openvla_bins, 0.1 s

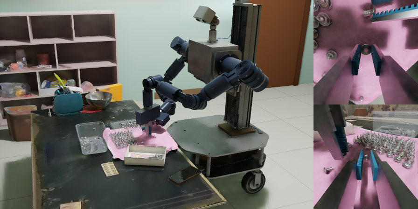R -73 148 1964, -55 55 -63, -81 -19 55, 12. L -47 168 1919, 2 93 38, 68 -29 68, 18. Camera 848, 0 -94 -34

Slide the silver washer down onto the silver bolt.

128 127 128 128 127 128 0 128 127 127 128 128 128 33
